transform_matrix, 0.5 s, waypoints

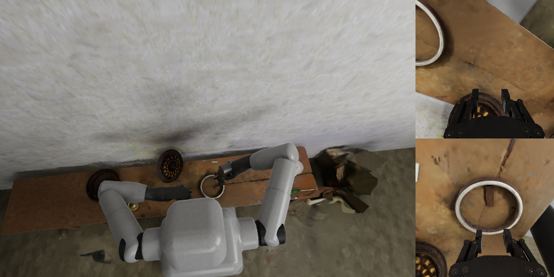R 286 -107 131, -6 15 -99, -93 -37 0, 32. L 214 102 164, 11 7 -99, -53 85 0, 34. Camera 43 -36 1393, 39 -3 -92, -10 -100 -1
right matrix: 0.362 -0.931 -0.058 0.286 -0.919 -0.366 0.146 -0.107 -0.157 0.001 -0.988 0.131; gripper: 0.032
left matrix: -0.841 -0.529 0.109 0.214 -0.524 0.848 0.074 0.102 -0.132 0.004 -0.991 0.164; gripper: 0.034

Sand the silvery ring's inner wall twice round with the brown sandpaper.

done
